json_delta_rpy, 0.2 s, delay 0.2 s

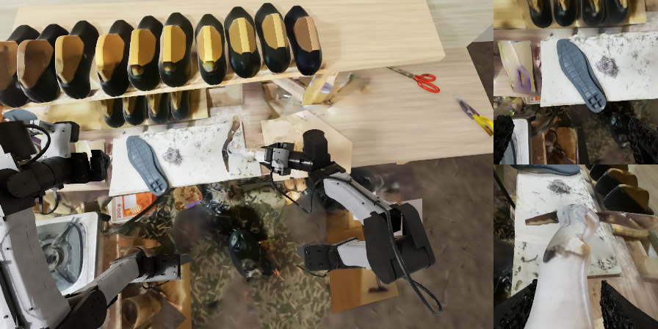R 331 -90 114, 35 82 -45, 90 -17 39, 48. L 273 353 316, 49 0 -87, -1 -100 -1, 94. Camera 67 -20 878, 30 -2 -96, -6 -100 0

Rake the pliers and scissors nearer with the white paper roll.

{"right": {"position": {"x": 3.0, "y": -5.1, "z": 5.7}, "rotation": {"roll": 0.0, "pitch": -1.6, "yaw": -2.6}, "grip": 0.05}}
